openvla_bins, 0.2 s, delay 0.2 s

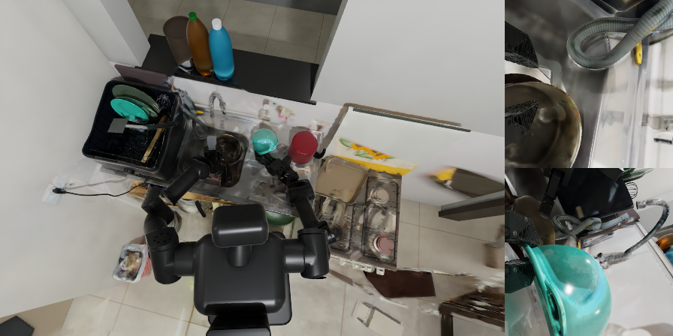R 24 -89 1362, -72 -60 34, 69 -55 48, 11. L -231 -122 1444, -15 -40 90, 99 -5 14, 44. Camera 1450, -1 -32 -95

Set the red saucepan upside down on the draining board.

128 129 130 128 128 127 0 127 128 132 128 128 128 120
